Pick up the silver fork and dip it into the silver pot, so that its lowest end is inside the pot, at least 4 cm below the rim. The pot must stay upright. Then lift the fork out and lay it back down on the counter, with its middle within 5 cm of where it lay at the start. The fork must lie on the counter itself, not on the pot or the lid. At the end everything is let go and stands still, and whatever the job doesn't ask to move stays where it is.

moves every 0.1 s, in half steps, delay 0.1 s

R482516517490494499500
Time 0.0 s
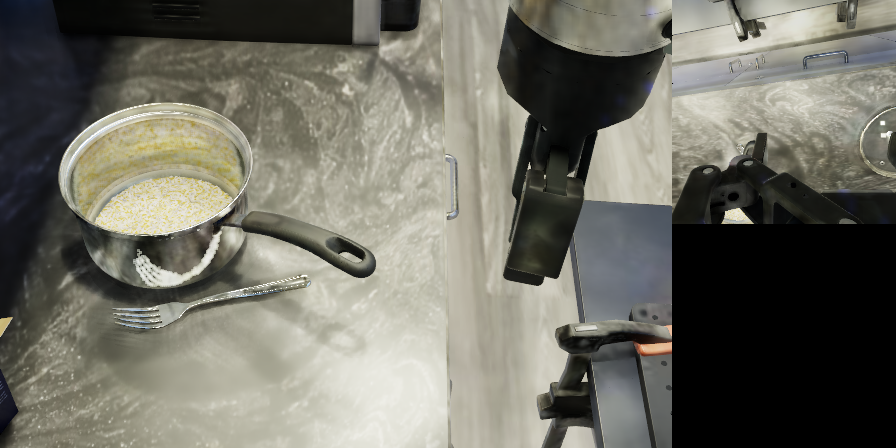C547 R526606354498599513477512403087e645516350

R464530534482488496500
R454550552473484497500
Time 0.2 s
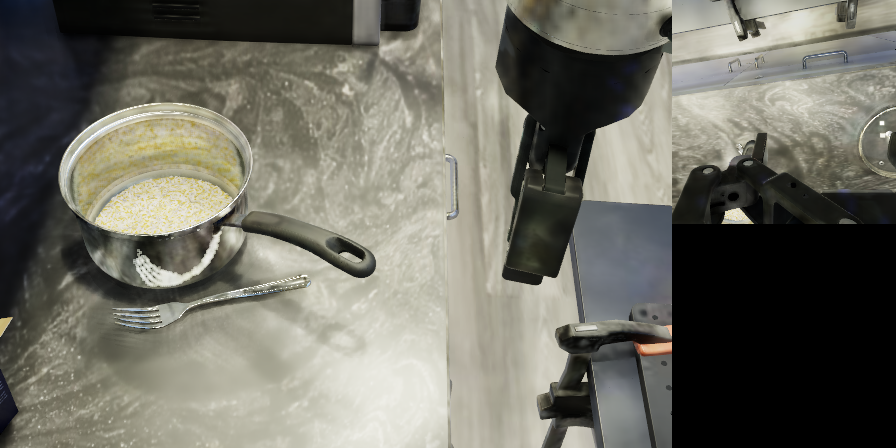C547 R526606355498599511478510403087e644515350

R450564561469482497500
R453566559469482499500
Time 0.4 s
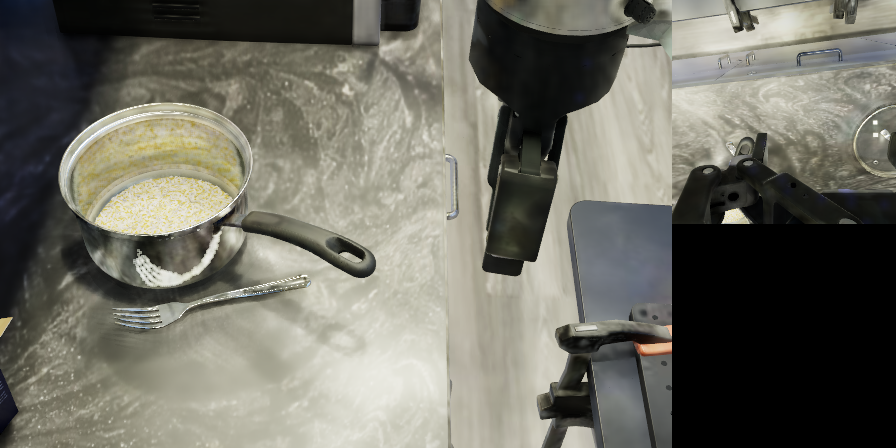C547 R523608357498600506481506402087e642513351

R458572556470480501500
R462572551471480505500
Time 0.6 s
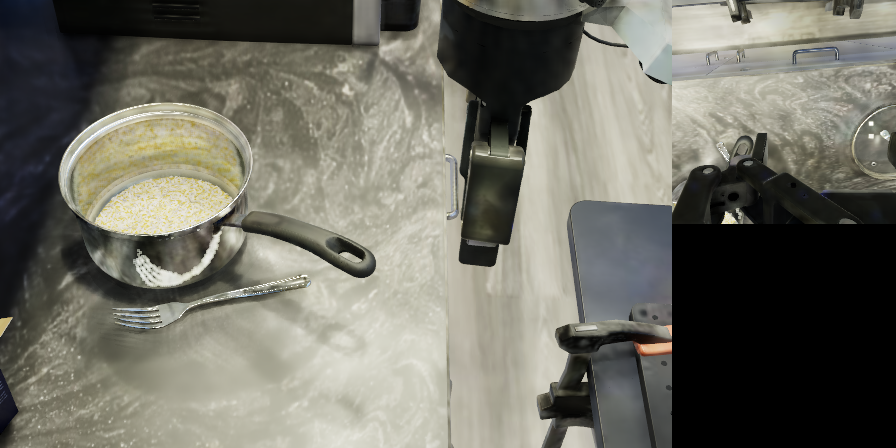C547 R520615363498600497487497401087e634509355

R465574552471480505500
R470578549473482509500
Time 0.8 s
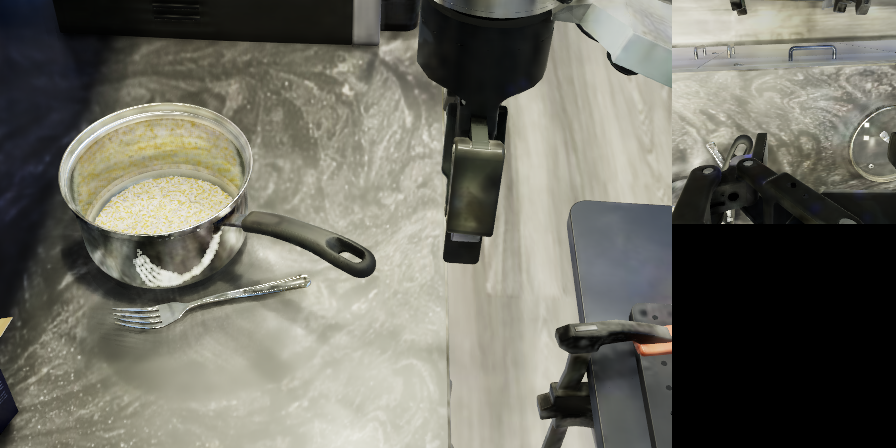C547 R518620367497599490492489401087e628507357

R475580549474482510500
R476582546475482512500
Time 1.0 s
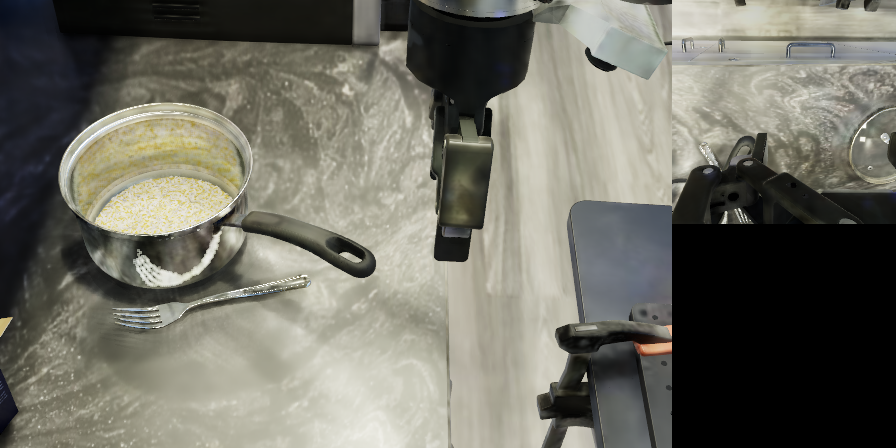C547 R516626371496598482496482402087e622506360

R479558532482486508500
R482560533484486509500
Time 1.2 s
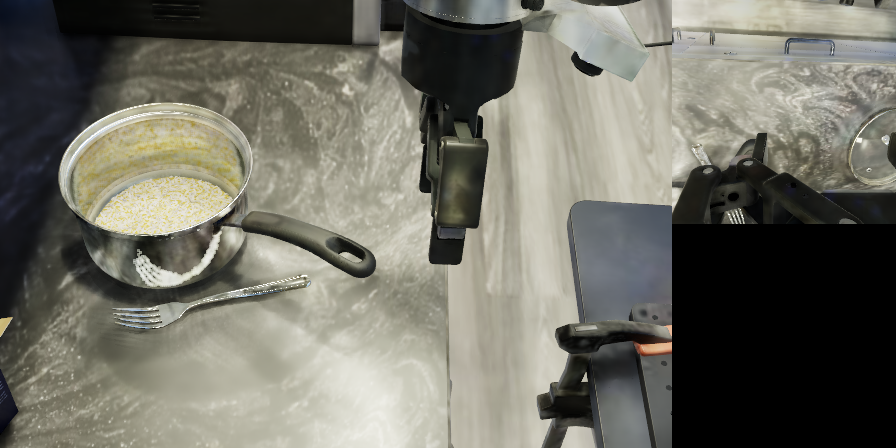C547 R516632375494597476501476403087e616504362

R479562535485484513500
R478574542482484517500
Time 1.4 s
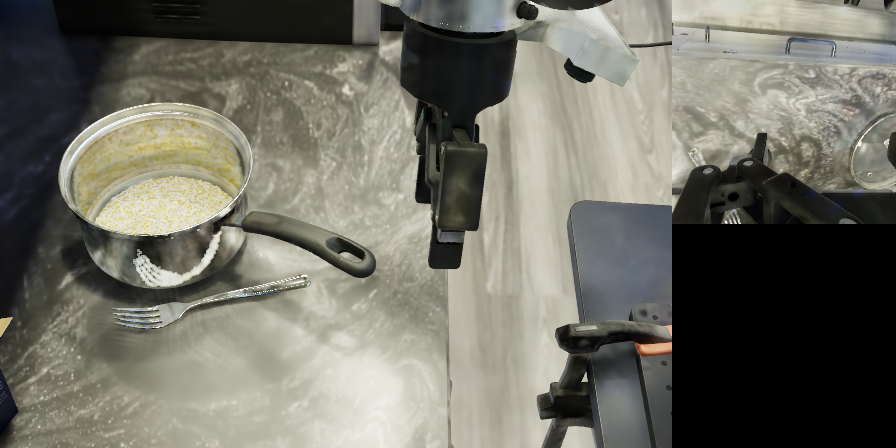C547 R516635376494596473503473404087e612504364

R482558538488488511500
R482566540491488512500
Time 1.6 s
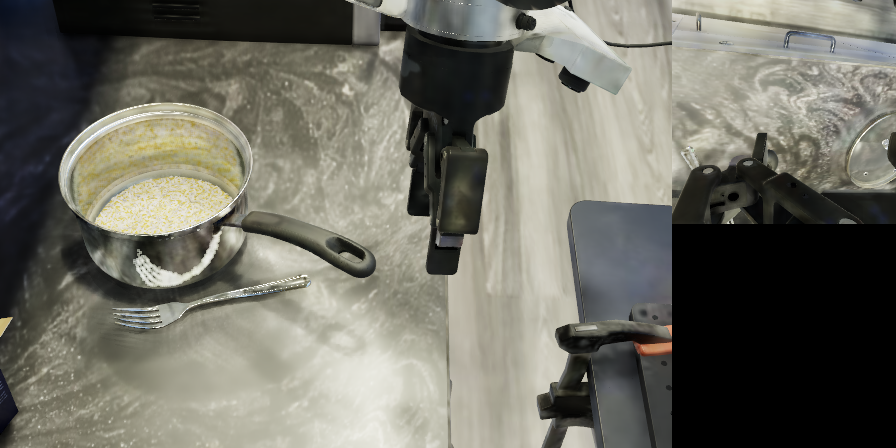C547 R515640378491594467508468406087e607504366

R477572536494486517500
R474574535493484520500
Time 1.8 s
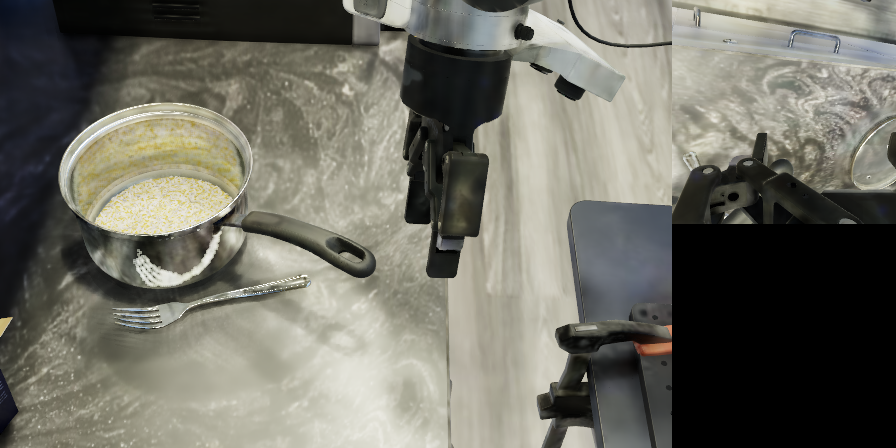C547 R515646381488592462512464408087e599504367

R479580544498484524500
R480580550502486529500
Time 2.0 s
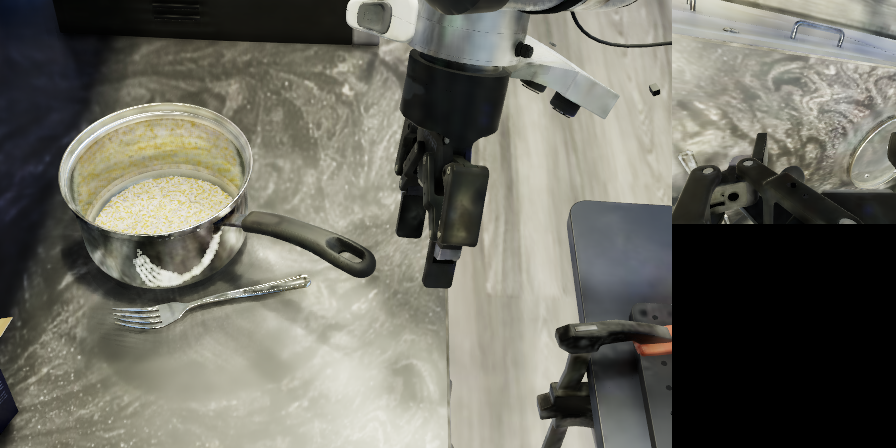C547 R514651382484590459518462409087e591505367

R479570560509488536500
R480560569513490543500
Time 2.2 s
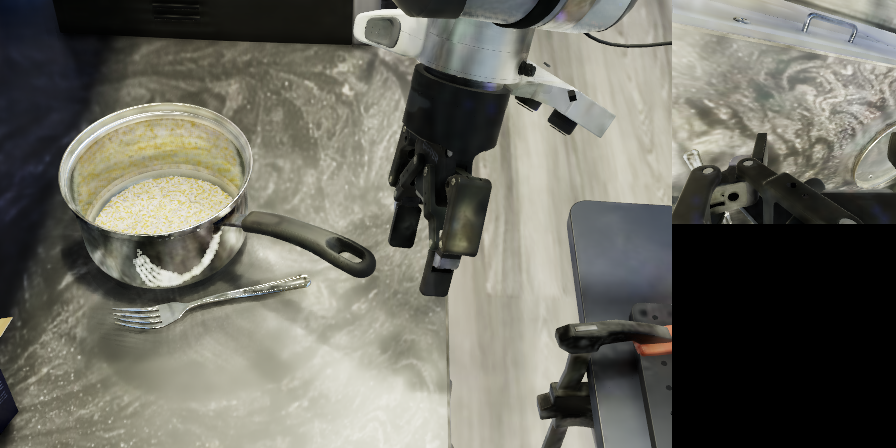C547 R513656385478588458523462410087e582506366

R474544575519494545500
R468528578524498546500
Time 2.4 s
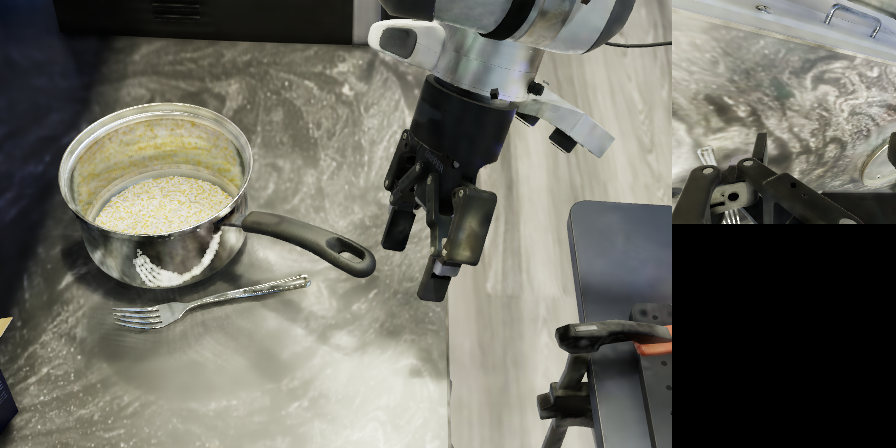C547 R512661389469586460528468410087e576508366

R461510573526500545500
R459500565525500541500
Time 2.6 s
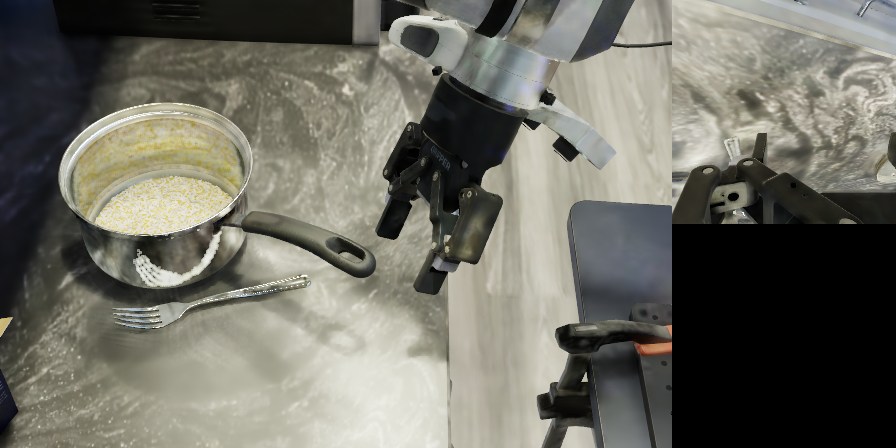C547 R511663394460584464531476408087e572509366

R463494553521500532500
R464488541518500527500
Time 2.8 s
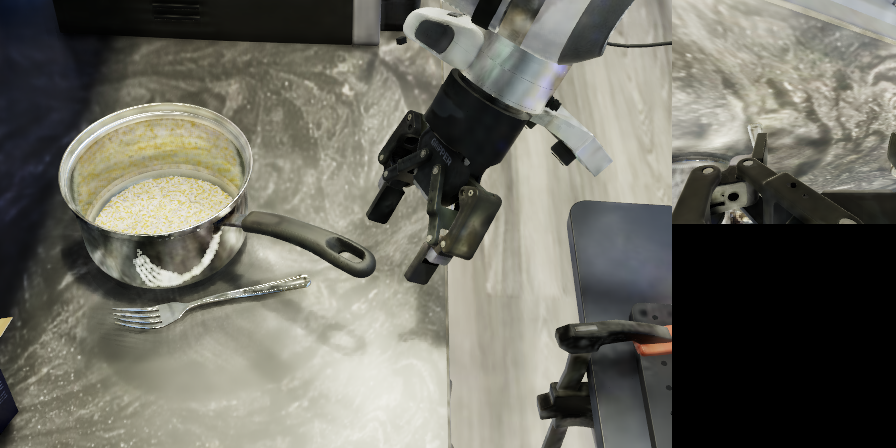C547 R509664398453583469532483407087e570510367

R465486531513500523500
R465484524509498520500
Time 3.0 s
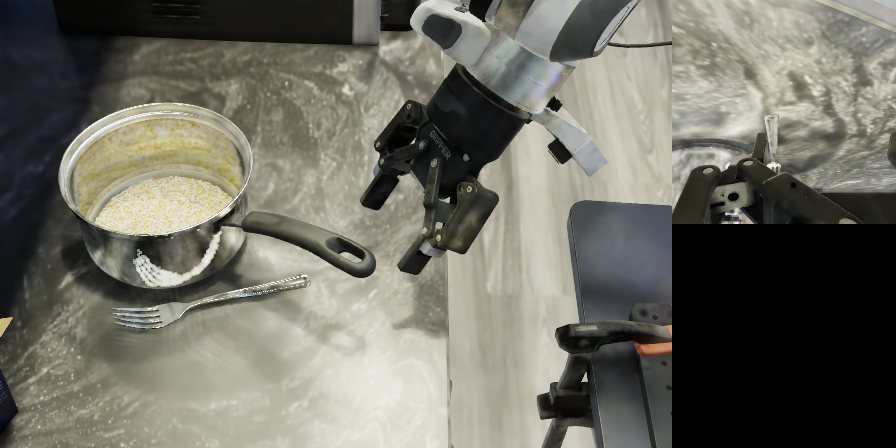C547 R507663401448581473533490406087e570510367

R470486520507498517500
R471486519506500515500
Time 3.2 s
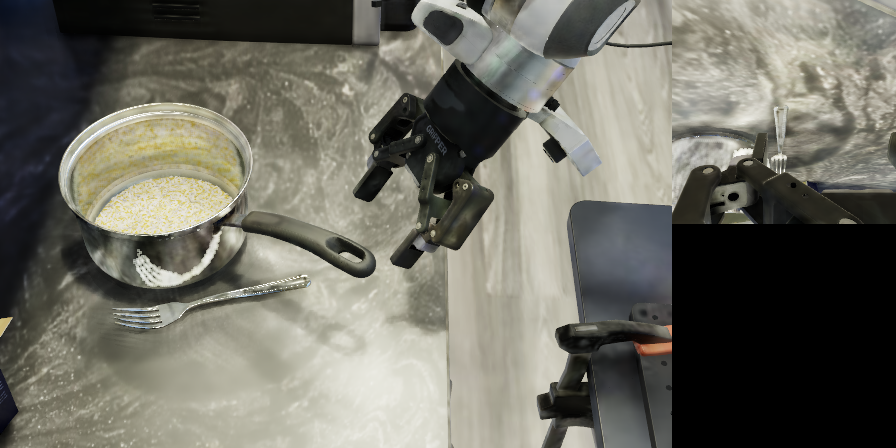C547 R506662403445579475533494406087e570510367

R473488518506500515500
R472488516506500515500
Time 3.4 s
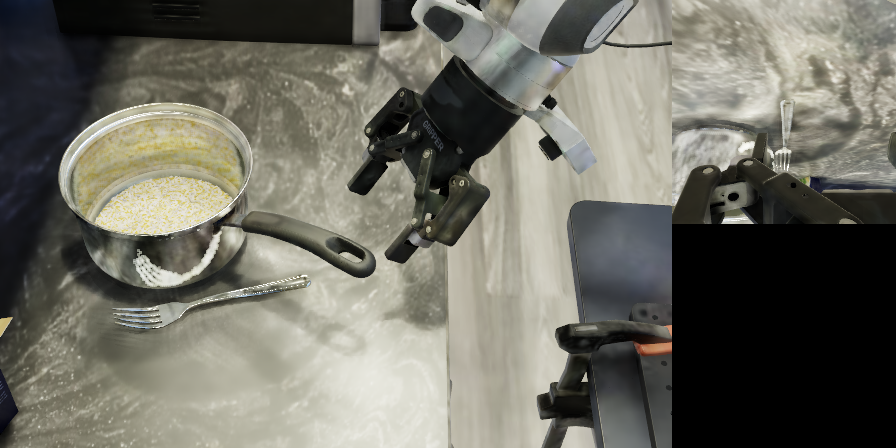C547 R504661404442578477533497406087e570510367

R474488515505500513500
R479492512503500510500
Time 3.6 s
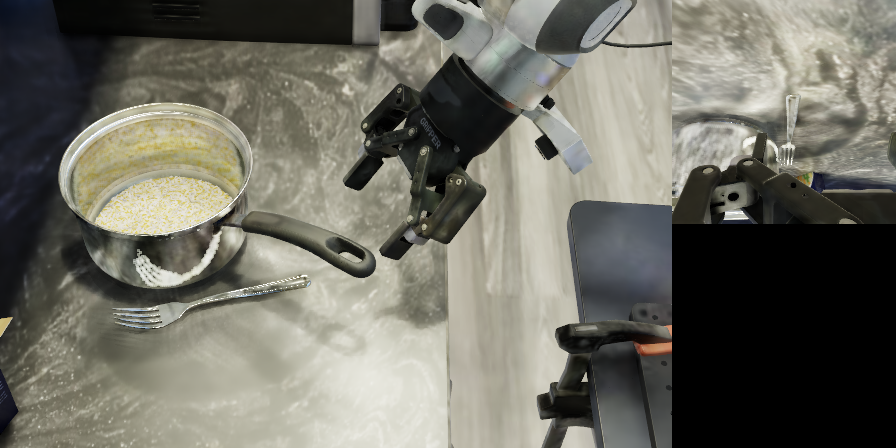C547 R503661405441577478533499406087e570510368

R483494510500500509500
R486494508499500507500
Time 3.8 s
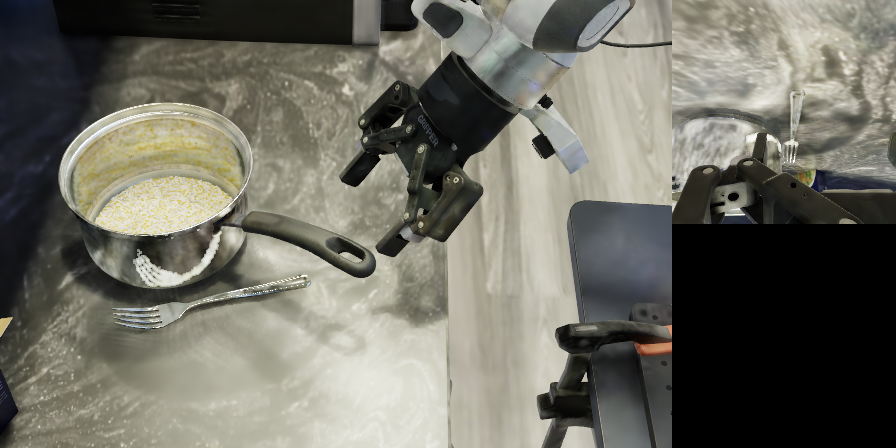C547 R502660405439577479533500406087e569510368

R488496507501500506500
R488496507501500506500
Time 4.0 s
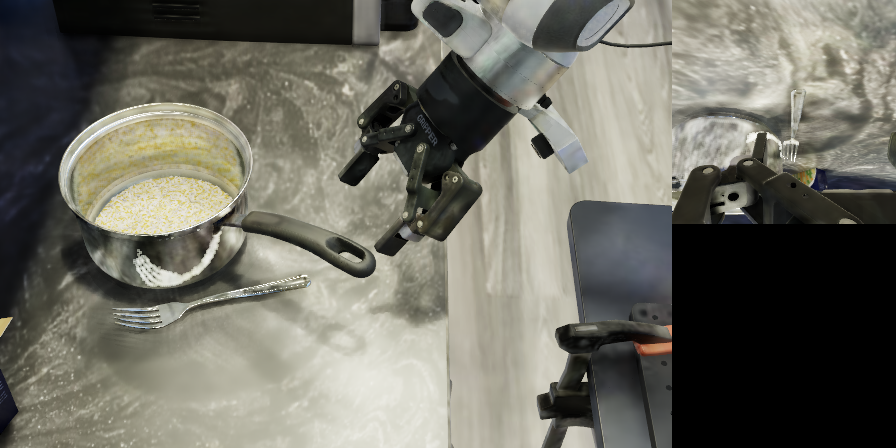C547 R502660405439576478533500406087e569511368

R487496505501500506500
R491496505
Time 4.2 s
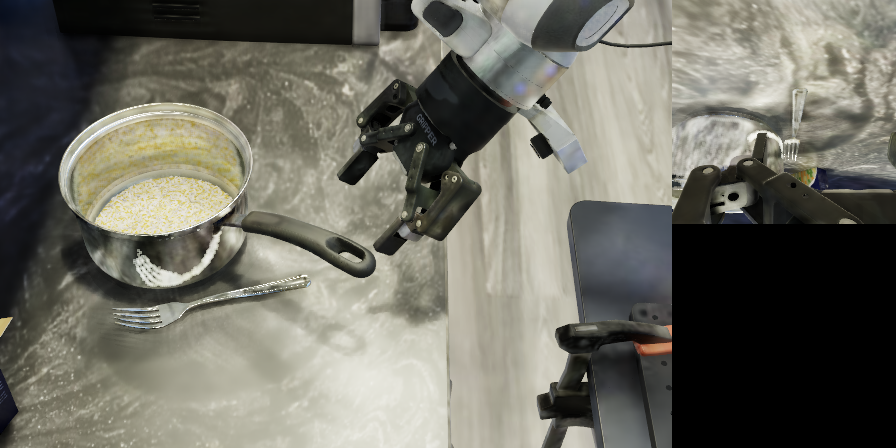C547 R502660406438576479533501406087e569511368

R495498503
hold
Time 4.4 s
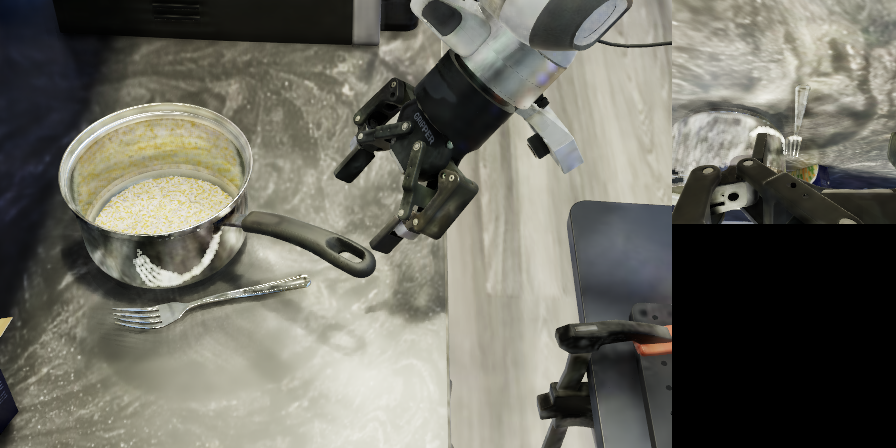C547 R501660406437575479533501406087e569511368

hold
hold
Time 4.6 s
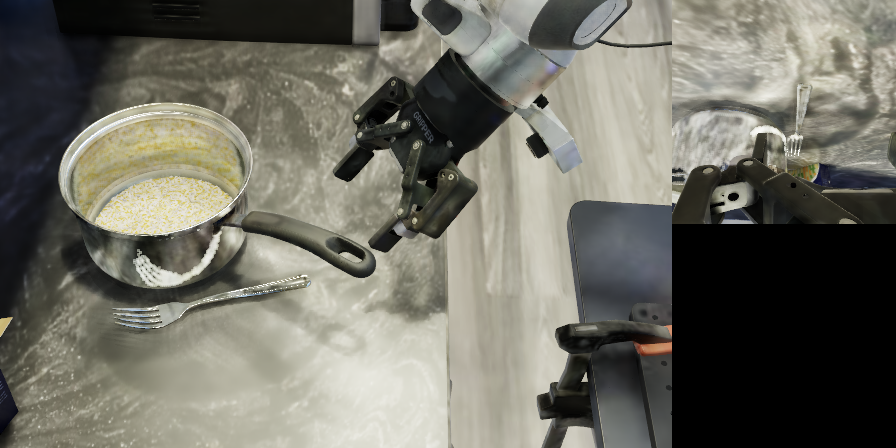C547 R501660406437575479533501406087e569511368

hold
R487514498499498503460
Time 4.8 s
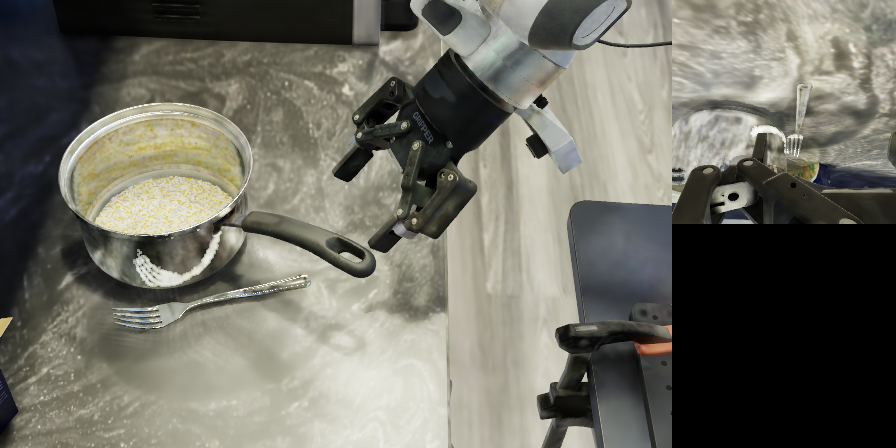C547 R501660406437575479533501406087e569511368

R476530498497498506460
R458550494495498507460
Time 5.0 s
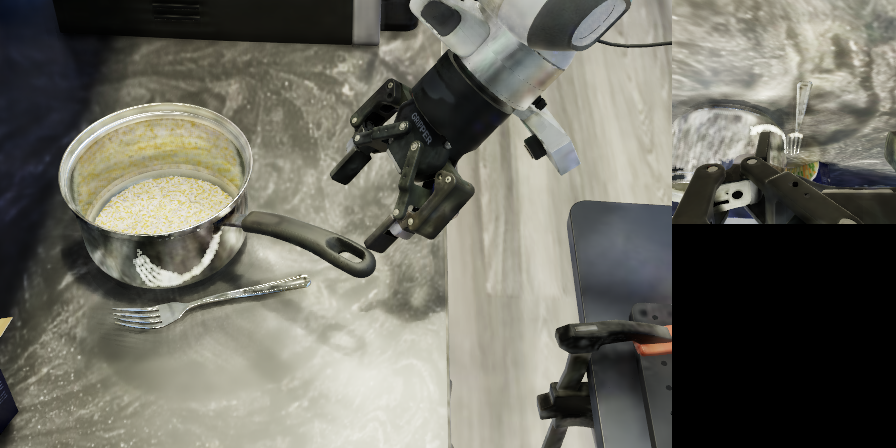C547 R499660406436573478533502406079e568511368

R448566493494498506462
R460556495497498502471
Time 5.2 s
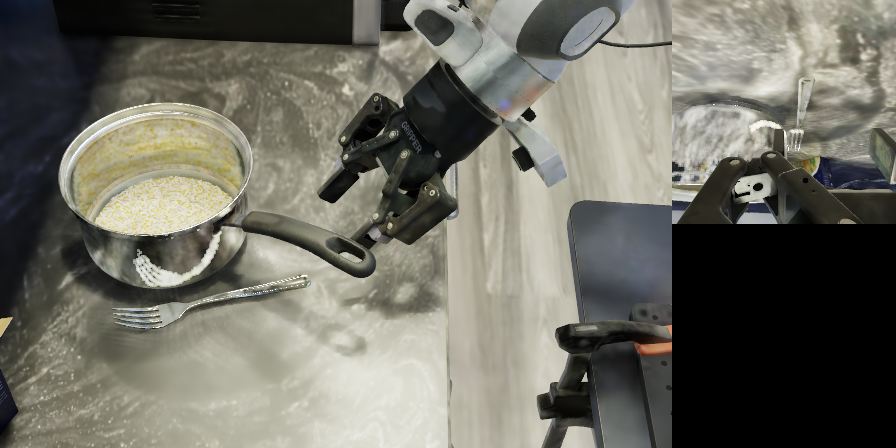C547 R496662405433571477533501406060e564514368

R459556493498498501481
R461548492500498500490
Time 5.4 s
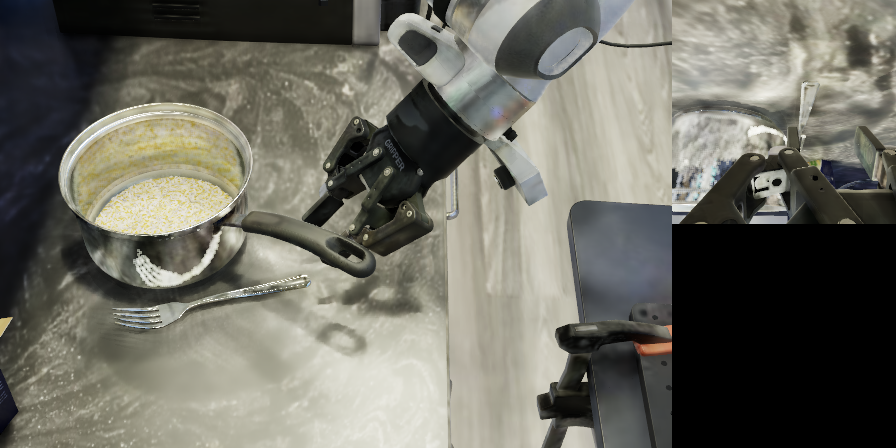C547 R493666404433570476534500406041e558517368

R467536494
R471532493e453534483
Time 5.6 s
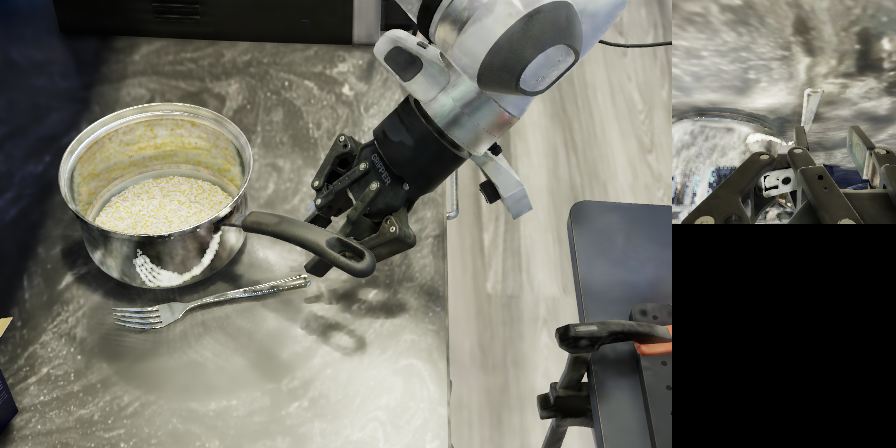C547 R490670403432570476534500406036e553520368

R475528496e458532478
R480524497
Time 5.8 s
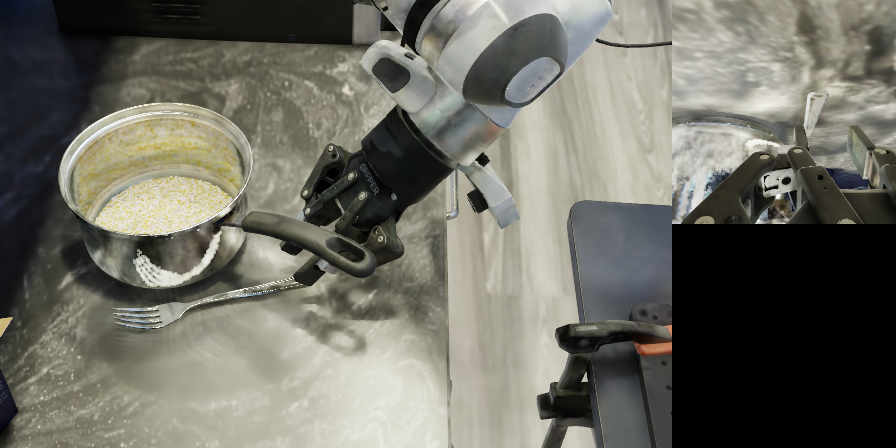C547 R488671403432569475534500406036e551522368

R485522497
R487520498
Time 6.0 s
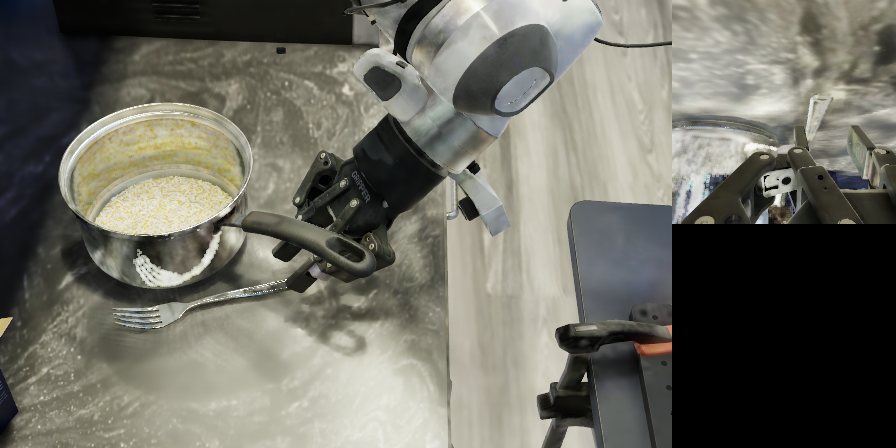C547 R486674402432569475534500406036e548524367

R490516499
R489514497
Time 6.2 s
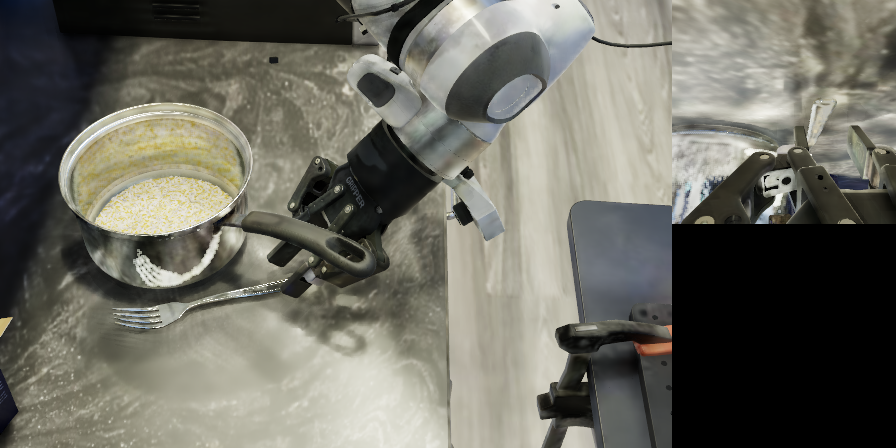C547 R485675402432569475534500406036e547525366

R490514494e474520471
R490514494e475520468
